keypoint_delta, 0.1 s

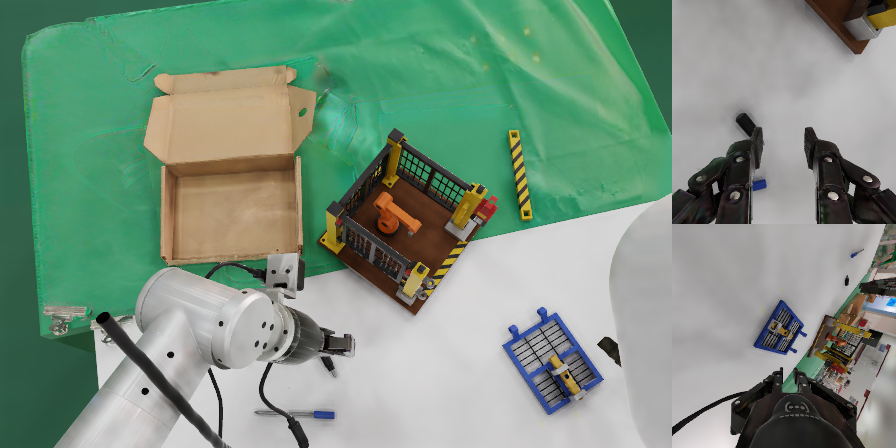R 432 906 111, -39 57 72, -68 -71 19, 22. L 2 912 107, 36 93 1, 93 -36 -5, 36. Camera 988, 0 94 33, 100 0 0

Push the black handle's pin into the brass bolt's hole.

R500500500497497501503503499 L506504506493505496483502481
